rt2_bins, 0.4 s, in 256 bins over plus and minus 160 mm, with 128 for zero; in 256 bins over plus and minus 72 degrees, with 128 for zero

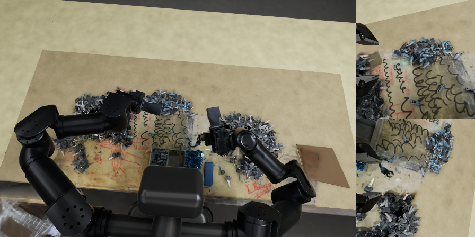R 389 -140 154, 39 11 -91, 24 -97 -1, 56. L 504 182 189, 40 -6 -91, -89 21 -41, 57. Camera 29 -14 1200, 38 1 -93, 9 -100 2

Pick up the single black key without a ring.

0 107 137 107 127 144 127 166 91 114 123 99 148 110 175
